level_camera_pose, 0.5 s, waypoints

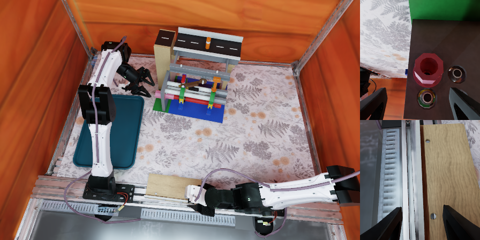R 55 866 119, -70 71 10, 14 0 99, 42. L -120 798 576, 68 72 -17, 20 5 98, 64. Camera 940, 1 88 47, 100 -2 0
R514717280430571510514500599042 L470699394568572483520505598064

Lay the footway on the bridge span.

R514718279429570509512500599042 L470699394568572483520505598065
